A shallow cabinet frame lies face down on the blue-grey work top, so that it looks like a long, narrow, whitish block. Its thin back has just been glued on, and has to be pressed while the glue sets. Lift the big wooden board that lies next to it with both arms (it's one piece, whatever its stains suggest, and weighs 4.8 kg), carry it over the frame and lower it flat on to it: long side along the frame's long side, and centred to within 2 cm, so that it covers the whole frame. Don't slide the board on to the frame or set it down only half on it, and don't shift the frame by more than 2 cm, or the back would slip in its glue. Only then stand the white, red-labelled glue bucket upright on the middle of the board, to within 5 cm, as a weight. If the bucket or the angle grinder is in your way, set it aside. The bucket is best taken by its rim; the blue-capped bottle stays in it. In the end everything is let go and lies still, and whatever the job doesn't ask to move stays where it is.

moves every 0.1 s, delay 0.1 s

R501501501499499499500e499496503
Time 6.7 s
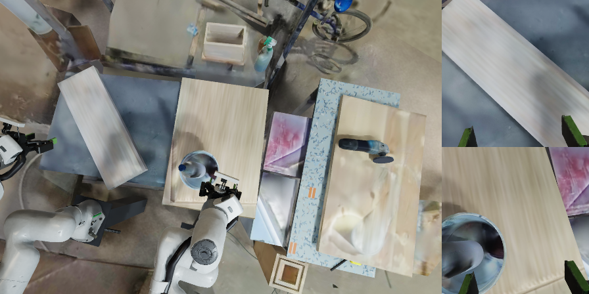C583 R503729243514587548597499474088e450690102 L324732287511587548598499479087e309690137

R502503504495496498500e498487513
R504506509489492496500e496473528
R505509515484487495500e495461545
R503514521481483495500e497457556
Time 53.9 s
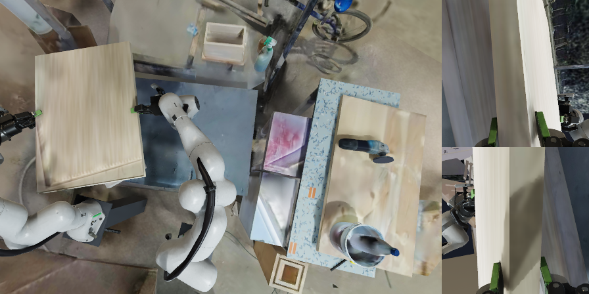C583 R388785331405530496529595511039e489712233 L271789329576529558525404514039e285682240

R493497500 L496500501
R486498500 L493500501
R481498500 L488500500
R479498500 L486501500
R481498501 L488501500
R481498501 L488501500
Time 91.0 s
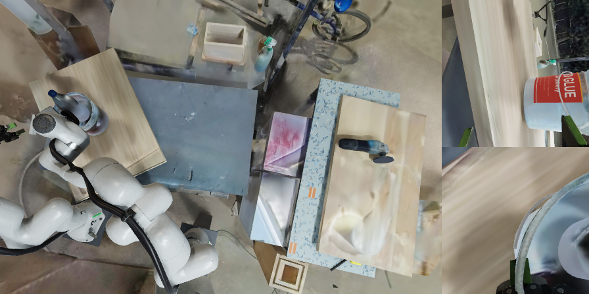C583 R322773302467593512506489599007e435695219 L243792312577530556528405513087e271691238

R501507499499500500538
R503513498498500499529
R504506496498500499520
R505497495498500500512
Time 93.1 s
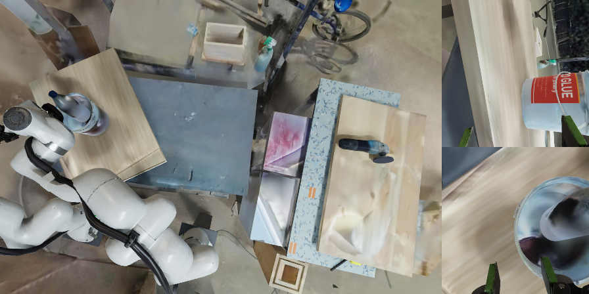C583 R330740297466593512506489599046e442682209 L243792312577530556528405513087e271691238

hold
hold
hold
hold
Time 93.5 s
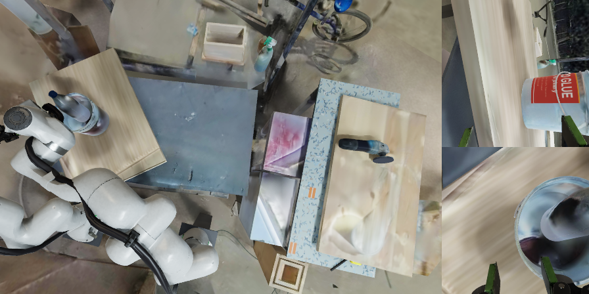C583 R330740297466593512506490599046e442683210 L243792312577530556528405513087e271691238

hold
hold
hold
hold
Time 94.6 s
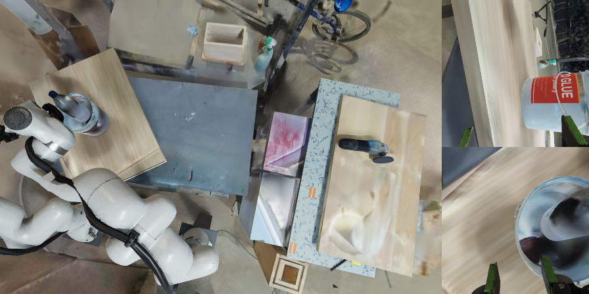C583 R330740297466594511506490599046e442683210 L243792312577530556528405513087e271691238

done
